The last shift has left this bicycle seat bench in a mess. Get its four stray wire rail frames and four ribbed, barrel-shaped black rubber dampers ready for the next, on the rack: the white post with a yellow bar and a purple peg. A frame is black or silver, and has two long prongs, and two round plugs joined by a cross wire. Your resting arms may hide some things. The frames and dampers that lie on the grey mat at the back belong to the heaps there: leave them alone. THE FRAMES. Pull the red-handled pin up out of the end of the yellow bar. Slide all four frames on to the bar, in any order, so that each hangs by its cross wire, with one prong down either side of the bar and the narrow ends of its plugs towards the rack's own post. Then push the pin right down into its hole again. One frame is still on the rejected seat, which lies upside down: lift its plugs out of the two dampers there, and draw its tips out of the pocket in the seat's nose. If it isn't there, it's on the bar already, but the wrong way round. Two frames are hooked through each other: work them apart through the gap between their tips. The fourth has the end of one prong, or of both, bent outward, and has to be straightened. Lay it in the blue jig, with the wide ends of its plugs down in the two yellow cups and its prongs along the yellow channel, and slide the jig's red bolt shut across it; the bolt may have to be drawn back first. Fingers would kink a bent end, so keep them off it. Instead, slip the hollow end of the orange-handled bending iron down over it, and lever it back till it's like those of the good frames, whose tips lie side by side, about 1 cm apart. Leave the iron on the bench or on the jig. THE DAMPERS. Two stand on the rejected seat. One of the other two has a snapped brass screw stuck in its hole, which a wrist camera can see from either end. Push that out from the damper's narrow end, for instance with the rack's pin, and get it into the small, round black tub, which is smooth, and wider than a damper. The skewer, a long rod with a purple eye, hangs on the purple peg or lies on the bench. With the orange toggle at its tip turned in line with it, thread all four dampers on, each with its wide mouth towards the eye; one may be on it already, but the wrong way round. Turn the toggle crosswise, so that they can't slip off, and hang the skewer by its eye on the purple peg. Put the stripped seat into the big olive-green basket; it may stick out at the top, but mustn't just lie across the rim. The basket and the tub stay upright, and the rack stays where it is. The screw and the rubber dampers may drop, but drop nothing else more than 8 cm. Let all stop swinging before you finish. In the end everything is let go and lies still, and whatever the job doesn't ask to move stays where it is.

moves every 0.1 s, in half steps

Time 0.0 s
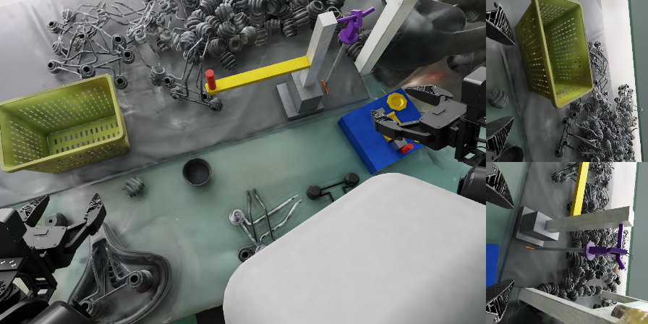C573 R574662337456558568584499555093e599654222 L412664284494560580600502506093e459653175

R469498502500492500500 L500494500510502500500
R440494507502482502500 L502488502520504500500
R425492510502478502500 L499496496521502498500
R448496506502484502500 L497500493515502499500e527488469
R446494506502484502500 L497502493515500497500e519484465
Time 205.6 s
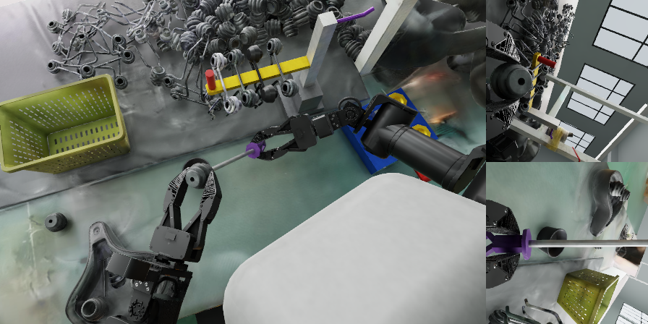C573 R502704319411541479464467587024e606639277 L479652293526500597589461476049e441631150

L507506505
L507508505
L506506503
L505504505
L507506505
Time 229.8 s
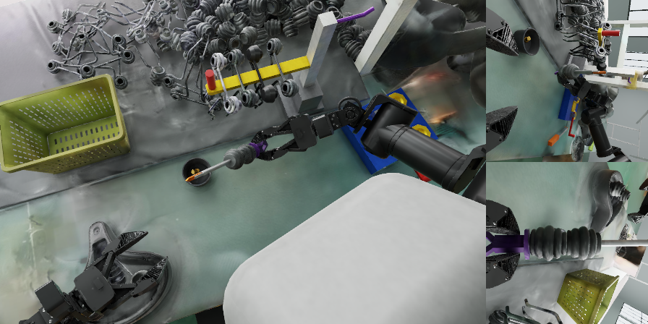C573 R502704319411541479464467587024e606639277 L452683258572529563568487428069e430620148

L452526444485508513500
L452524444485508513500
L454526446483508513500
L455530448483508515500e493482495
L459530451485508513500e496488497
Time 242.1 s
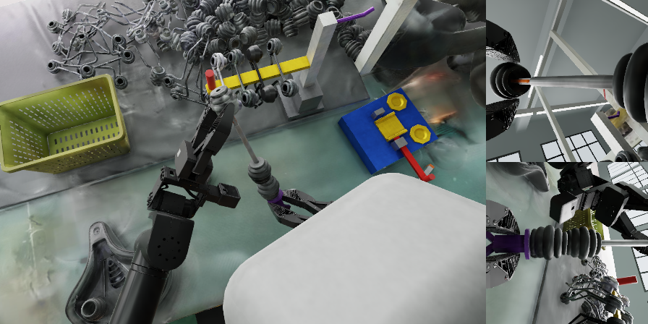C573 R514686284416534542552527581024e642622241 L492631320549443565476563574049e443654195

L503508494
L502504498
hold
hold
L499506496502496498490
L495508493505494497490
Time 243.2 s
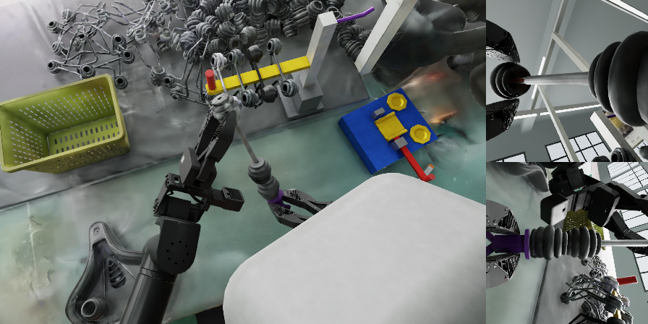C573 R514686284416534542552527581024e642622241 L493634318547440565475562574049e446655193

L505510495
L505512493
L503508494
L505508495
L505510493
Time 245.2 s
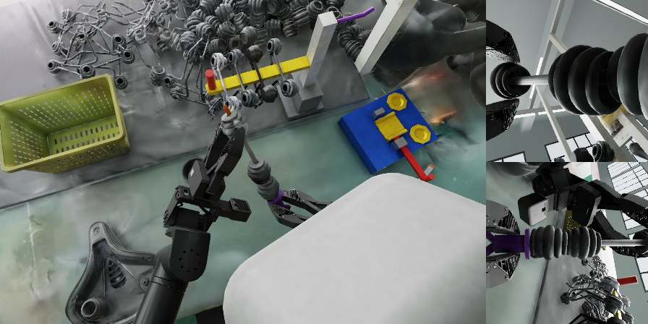C573 R514686284416534542552527581024e642622241 L497641313547441565475562574049e449655191

L505510493
L506512491
L503510494
L505510495
L505510493
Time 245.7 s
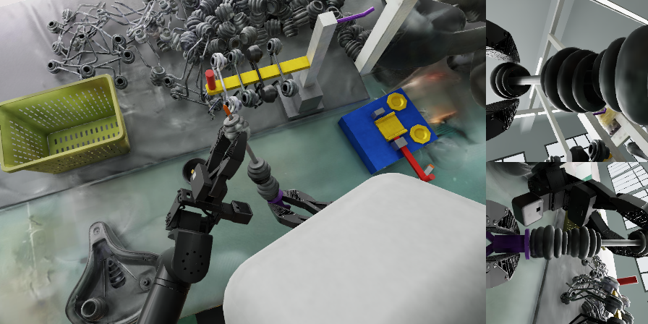C573 R514686284416534542552527581023e642622241 L498643312547440565475562574049e450655190

L505512493
L505508495
L505506497
L503504496e491498502
L503504496e491498502
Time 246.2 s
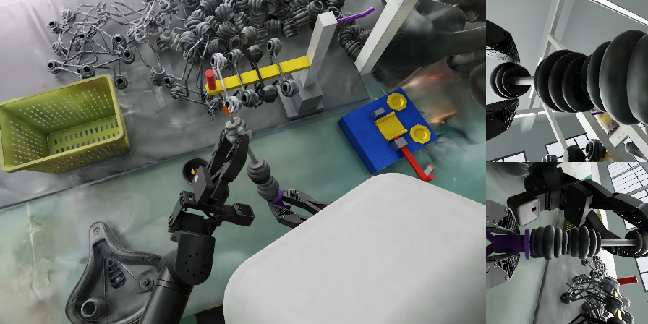C573 R514686284416534542552527581023e642622241 L499644311546440566475562574049e450655190

hold
hold
hold
hold
L498500502500500500517
L498500500500500500517
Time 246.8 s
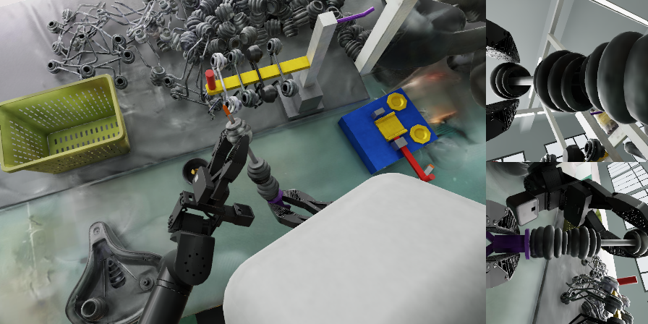C573 R514686284416534542552527581023e642622241 L499644311547441566475562574054e450655190

L500500500500500500515
L500500500500500500507
hold
hold
hold
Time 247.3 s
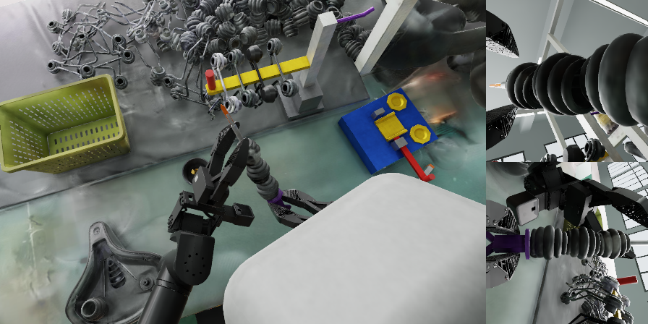C573 R514686284416534542552527581024e642622241 L499644311547441566475562574065e450655190

hold
L486516479500500498500
L469532459501500496500
L461548452497498495500
L473532470
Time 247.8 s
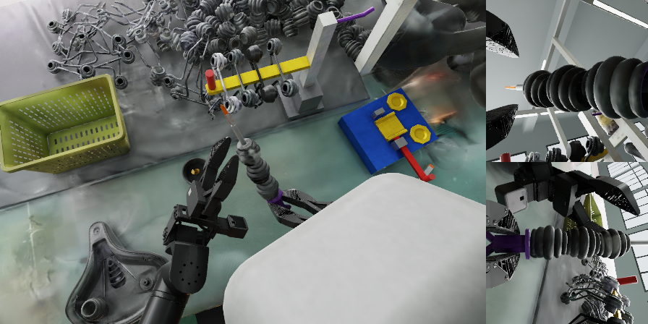C573 R514686284416534542552527581024e642622241 L494649304545439565477562575065e449654185

L475512473497494485500
L464494464498490469500
L464496456497490463505
L464494456497488463505
L464494456495488462500
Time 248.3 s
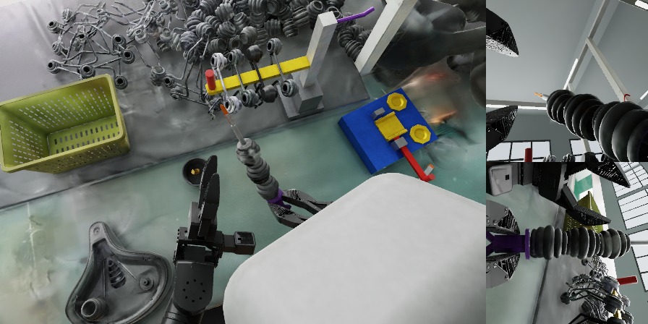C573 R514686284416534542552527581024e642622241 L484648294520431569489569572068e455653176

L464494456497490463500
L462498456497490463500
L460502453497488463500
L461506452497488463500e512482462
L459508451495490462500e505482462
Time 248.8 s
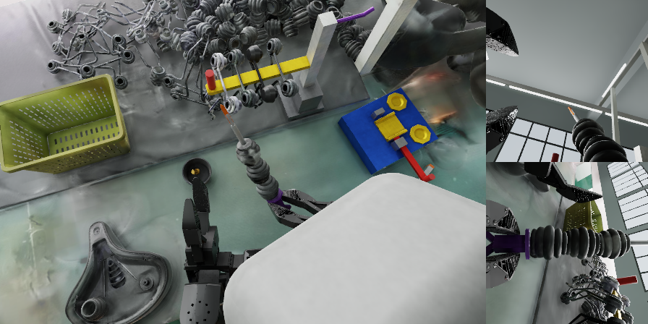C573 R514686284416534542552527581024e642622241 L473648283488431571507571570069e461650166

L465512448497492463500
L462516446497490463500
L457520447497490463500
L455520446497490463500
L455524446497488465500
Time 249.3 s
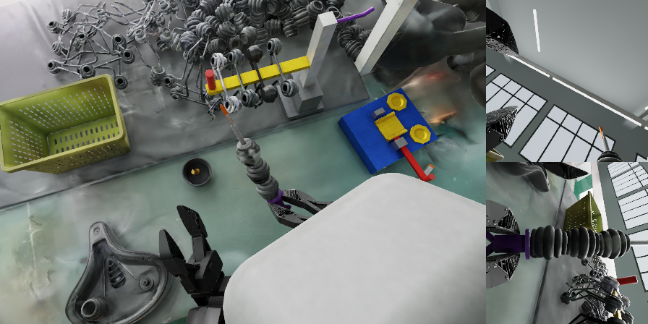C573 R514686284416534542552527581024e642622241 L462653269459442571525567570069e465644156

L455524446497488465500
L474514468498494479500
L474514466498494479500
L460524453498490469500
L474518466498494479500
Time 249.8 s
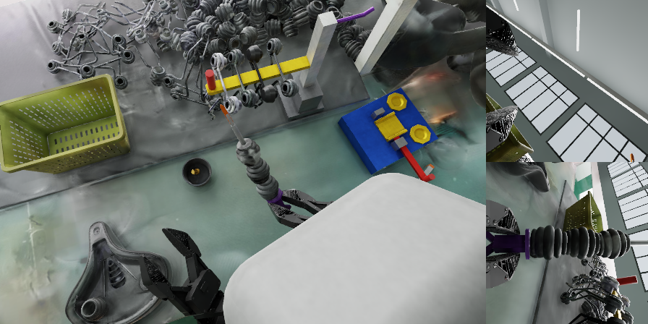C573 R514686284416534542552527581024e642622241 L454659259441456568536560571069e466638149

L474518468498494481500
L460526455498492471500
L474518466498494479500e518474473
L474518466498494479500e523474474
L460530455498490469500
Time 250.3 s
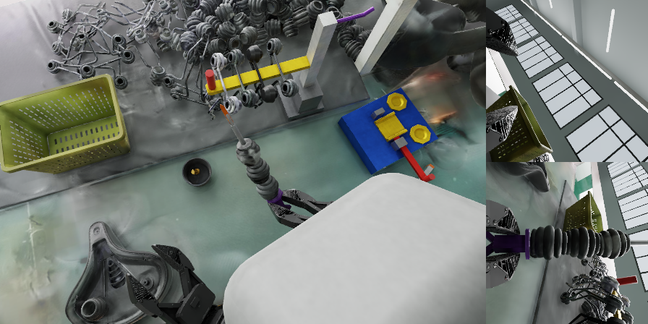C573 R514686284416534542552527581024e642622241 L446665250429472564545552573069e468633144

L472522466498494479500
L476520469498494481500
L463534458496492471500
L474522468498494479500e510472480
L476522469498494479500e512474482
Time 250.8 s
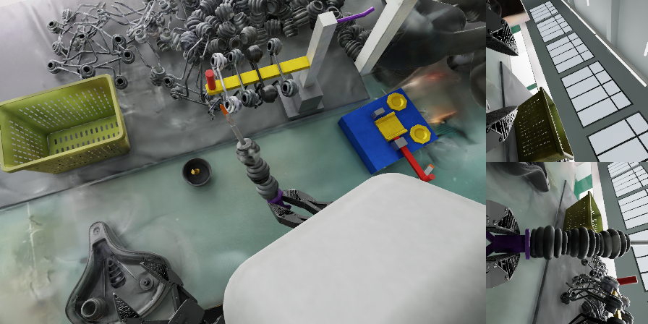C573 R514686284416534542552527581024e642622241 L439672242421490560551543575069e468626139

L465536459498490469500
L476524469498494479500
L477524471498496481500
L468540463498492469500
L477526473498494479500
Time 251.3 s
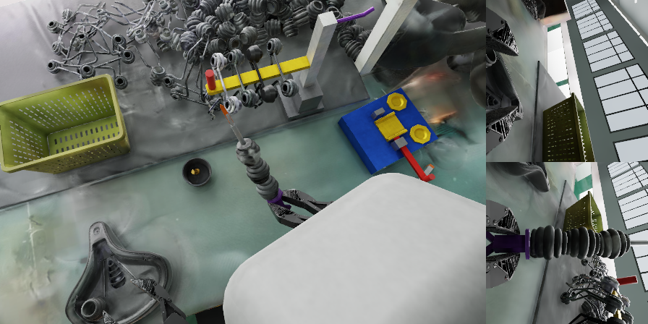C573 R514686284416534542552527581024e642622241 L431681233417511554555531578069e466620135

L479524473498494481500
L470542464498492471500
L476528475498496481500
L480524478499496484500
L479532473499494475500
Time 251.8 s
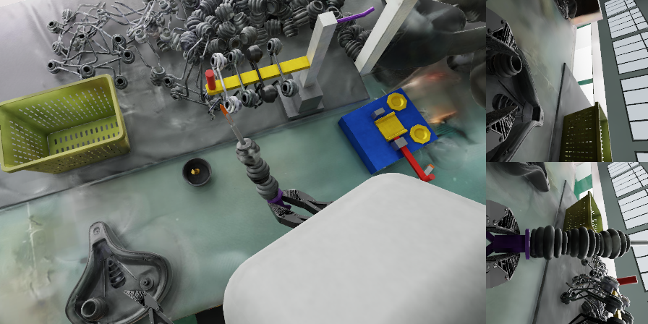C573 R514686284416534542552527581024e642622241 L426690226418530549555520581069e463616133

L479528473498494479500
L486512487500498490500
L488512489500498492500
L488516487498496487500
L488512487500498490500
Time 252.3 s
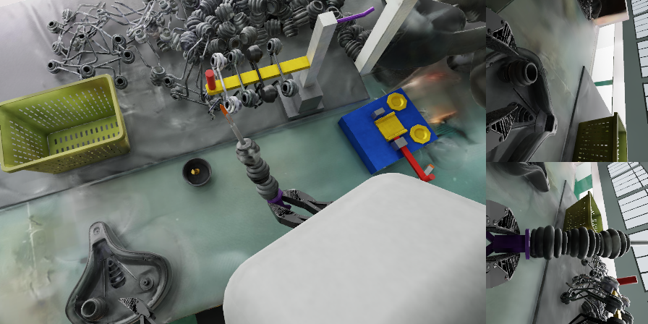C573 R514686284416534542552527581024e642622241 L423695222421541545554514583069e459613132

L490508490500500492500
L492510490499498494500e503490496
L493506495499498496500e505494497
L493508493499498496500
L493506495501500496500
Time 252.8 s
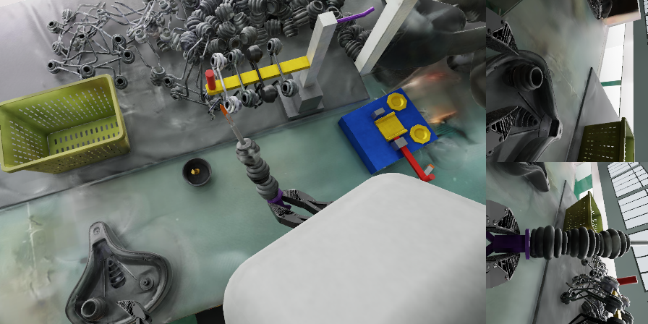C573 R514686284416534542552527581024e642622241 L421698220423546544554511583069e458611132

L493506493501498496500
L493506493499498496500
L496502497
hold
hold
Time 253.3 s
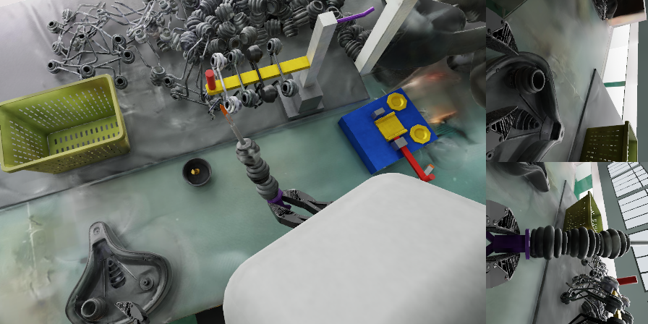C573 R514686284416534542552527581024e642622241 L420699219423547543553510584069e457611132

hold
L482510509500502502500
L468518516501504504500
L464516517503502505500
L471514513
L477512512502502502500
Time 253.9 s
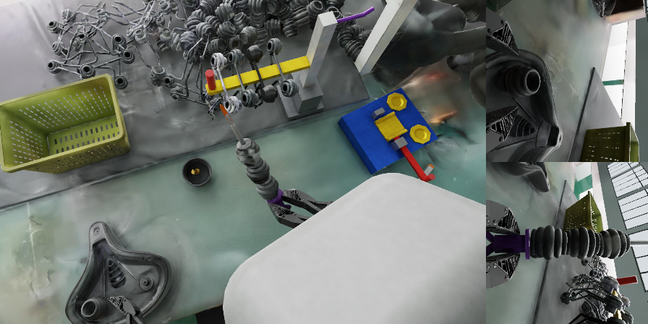C573 R514686284416534542552527581024e642622241 L414702222423546545555510583069e455614134

L482508511
L484506509
L486506509
L488506508
L489504506
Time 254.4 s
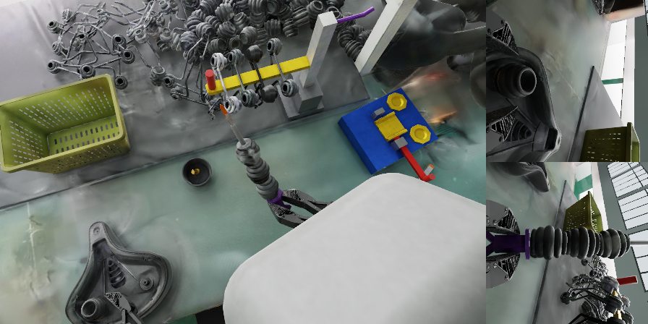C573 R514686284416534542552527581024e642622241 L411704224423545545555510583069e454616135

L489504506
L489506506
L493504505
L497500504
hold
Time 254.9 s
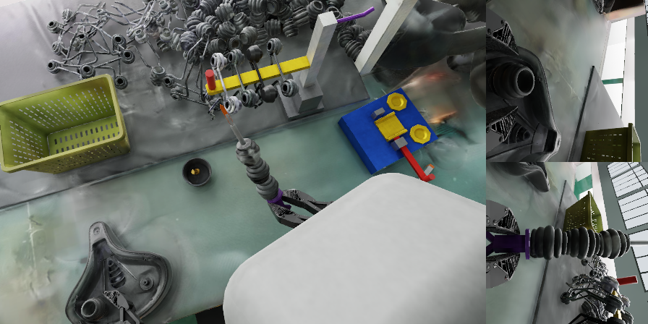C573 R514686284416534542552527581024e642622241 L410705224423545545555510583069e453617135

hold
hold
L498498502500500500460
L498500502500500500460
L498500500500500500460
L500500498500500500460
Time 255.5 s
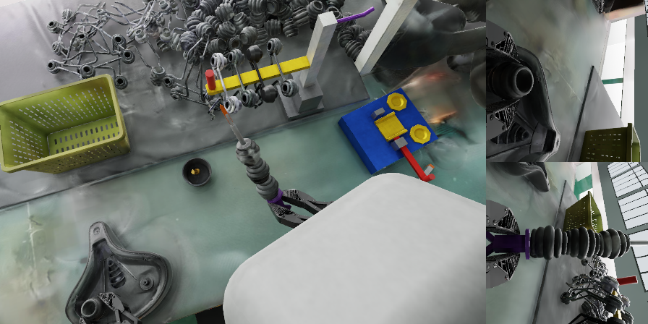C573 R514686284416534542552527581024e642622241 L410705225423545546555510583049e453617135

L500500498500500500460
L500500500500500500460
L500482502
L499464504
L498448508501500504490
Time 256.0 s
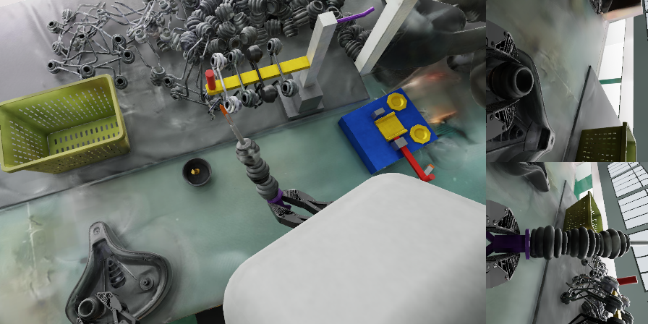C573 R514686284416534542552527581024e642622241 L409700226423545546555510583049e452615135

L502442511500502508490
L511428518500508520490
L516416523500512531490e521486488
L525426529502514533490e530500492
L526434532502512533490
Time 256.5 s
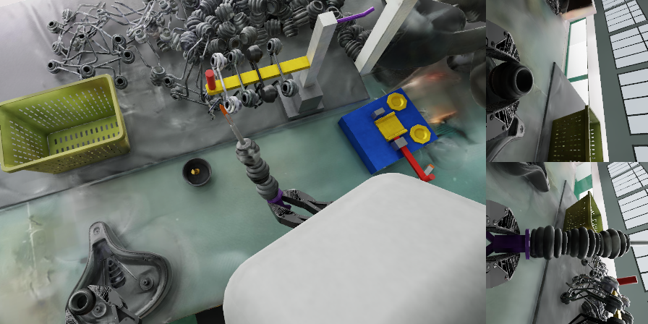C573 R514686284416534542552527581024e642622241 L413681232419525554559524577049e454612133

L535446541502512533490
L537448550502512533490
L539456552502512533490
L540454555502512533490
L542458555502512533490
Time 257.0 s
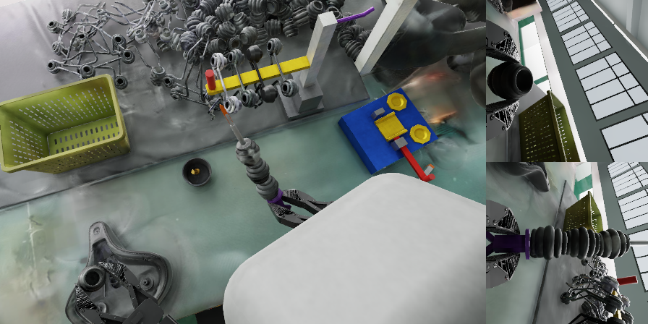C573 R514686284416534542552527581024e642622241 L423667245423498563557543570049e457619136

L544458556502514533490
L544460557502514533490e515536519
L542458557502512533490e514536521
L542460555502512531490
L544458557502514531490
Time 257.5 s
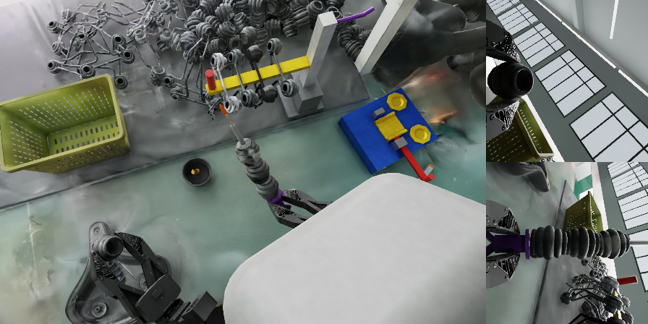C573 R514686284416534542552527581024e642622241 L434655260436475572549559564049e458628141

L544460557502514533490
L544458557501514535490
L544460557502514533490
L544460557502514533490
L542464555502514533490
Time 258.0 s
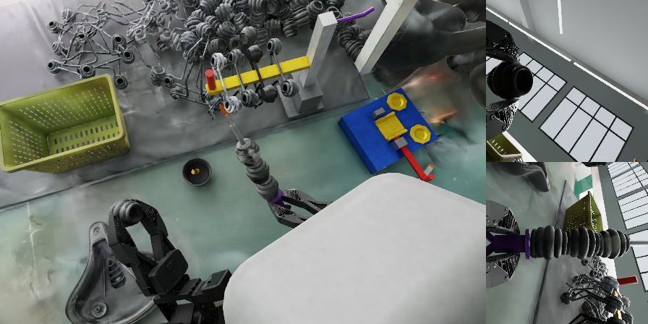C573 R514686284416534542552527581024e642622241 L445644275456456579535572559049e455635148

L541464553502514531490
L528478536502508521490
L528478534502508521490
L538474546501512529490
L526476534500508520490
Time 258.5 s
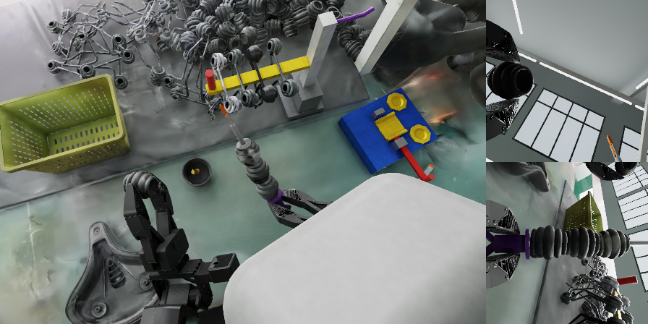C573 R514686284416534542552527581024e642622241 L453637286475448581523579557049e450640155

L526478534500508520490
L538472544501512527490
L526478534502508519490
L528478536502510521490
L538474546501512529490
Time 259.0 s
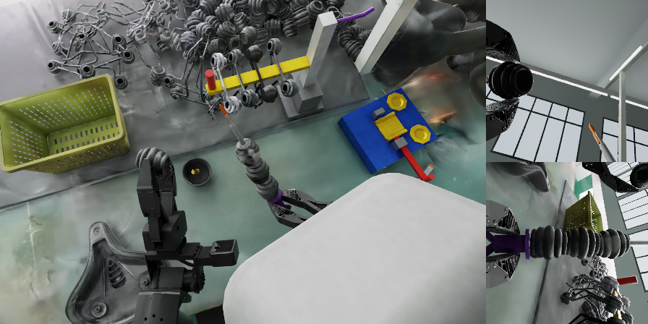C573 R514686284416534542552527581024e642622241 L460631296494444583510582556050e445643162

L526476534502508521490
L528478534502508521490
L538476546501512529490
L526478534502510521490
L526478532502510523490
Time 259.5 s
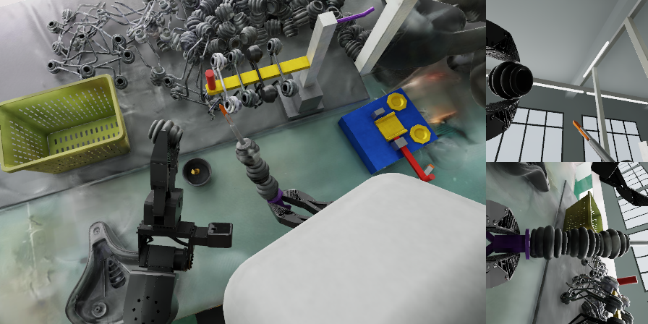C573 R514686284416534542552527581024e642622241 L467625305512444582498582557050e439645171

L538476544500512531490
L526476534502508521490
L526480534502508521490
L540482547500512531490
L539476550503514535490
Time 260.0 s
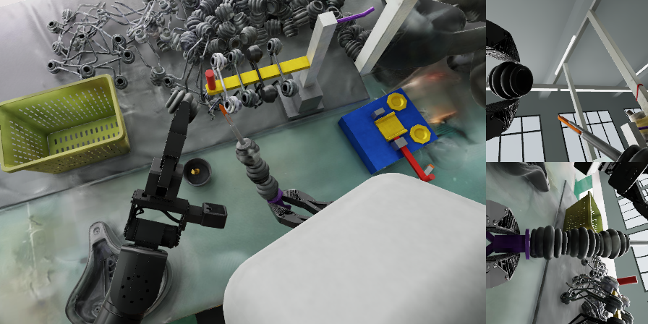C573 R514686284416534542552527581024e642622241 L476620316534449579483580558050e431645181

L538482546503514535490
L521492529502508521490
L518502524500508520490
L525516527499510524490
L516510523502508523490
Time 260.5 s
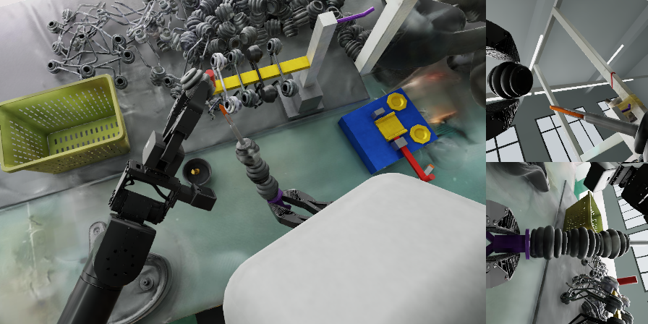C573 R514686284416534542552527581024e642622241 L482619324551458575471574561050e424643192

L511516516501506516490
L508520512499506514490
L509520508500506510490
L507514505500504508490
L507514505500502508490
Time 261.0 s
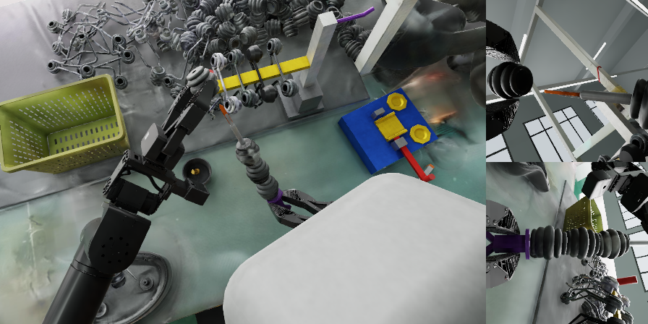C573 R514686284416534542552527581024e642622241 L484623326558463573466570563050e421641196

L505512505500502508490
L505514505499504506490
L506512503499504506490
L506510503501502506490
L504506501
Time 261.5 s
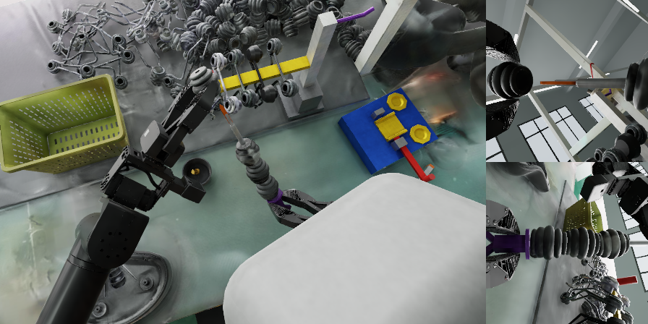C573 R514686284416534542552527581024e642622241 L485625327561467572463568563050e421641198

L502504500
hold
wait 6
L507510493
L514520489498502502490
L517526487
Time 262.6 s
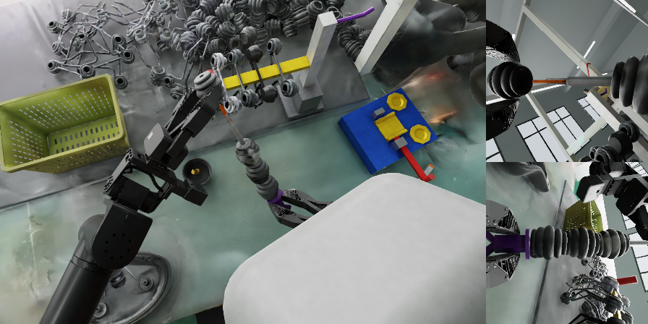C573 R514686284416534542552527581024e642622241 L487628326562467571463568563050e421641198

L515524487
L508514491
L506514491
L506512491
L508514489
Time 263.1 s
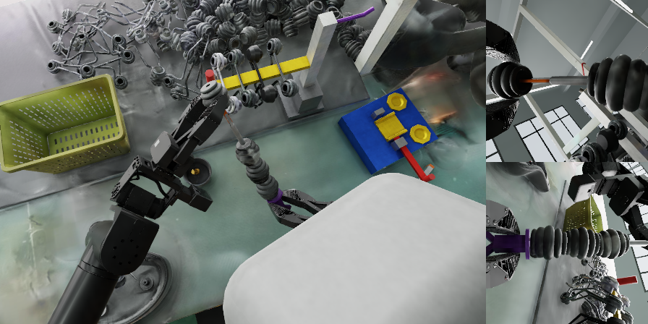C573 R514686284416534542552527581024e642622241 L489631324563468571463568563050e422642196

L505508495
L503506494
L504508493
L505512493
L507510493
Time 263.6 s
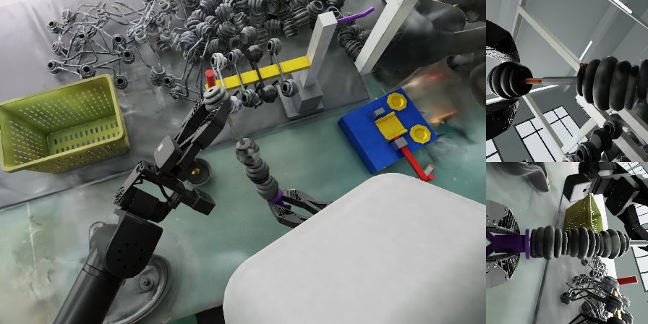C573 R514686284416534542552527581024e642622241 L490633322563468571463568563050e423643195

L505508495
L501506496
hold
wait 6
L500502498
L501504496
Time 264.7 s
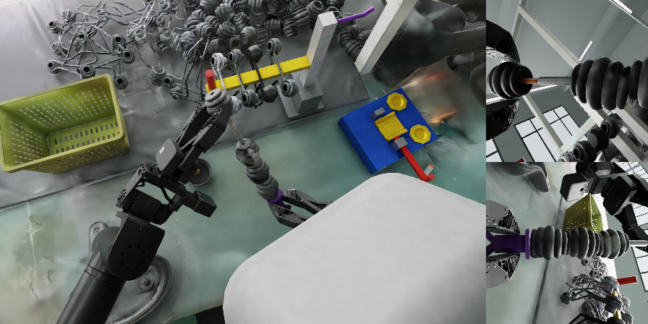C573 R514686284416534542552527581024e642622241 L490634321562468571463568563050e423643194

L503506494
L505508493
L507510493
L507508495
L505506495
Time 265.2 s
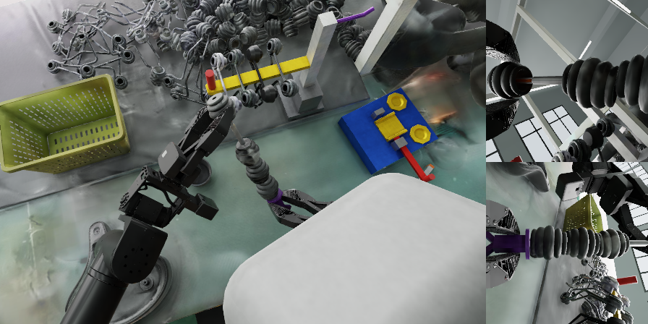C573 R514686284416534542552527581024e642622241 L491636320562468571463568563050e424643193

L505506495
L507508493
L507508495
L507508495
L505508493
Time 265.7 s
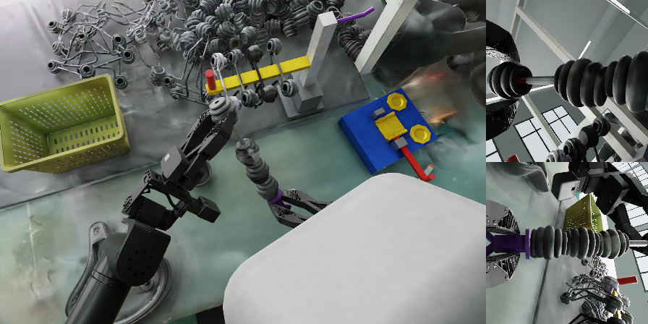C573 R514686284416534542552527581024e642622241 L492638319562468571463568563050e425644192

L507508493
L505506495
L505506495
L507508493
L507510493
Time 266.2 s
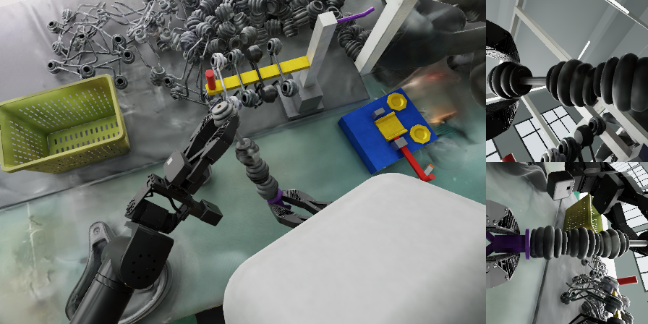C573 R514686284416534542552527581024e642622241 L493640317562468571463568563050e426644191

L505508495
L505508495
L507508493
L509510494
L507506495
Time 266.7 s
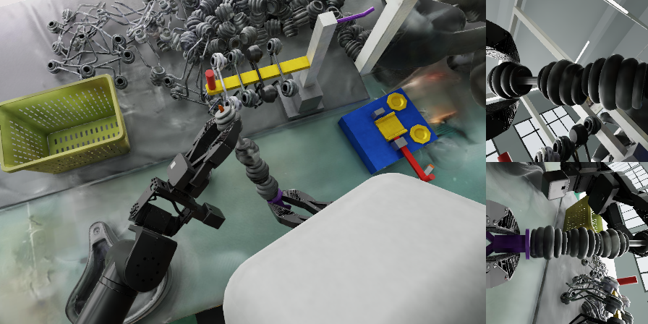C573 R514686284416534542552527581024e642622241 L495642316562468571463568563050e427645190

L505506495
L505508495
L507510493
L507506495
L507506495
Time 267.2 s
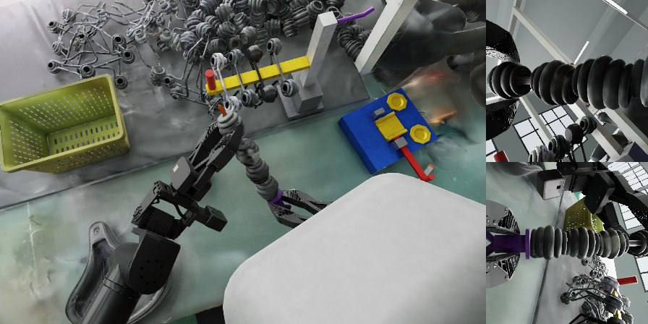C573 R514686284416534542552527581024e642622241 L496643315562468571463568563050e427645189

L505508495
L507510493
L505506495
L505506495
L507508493
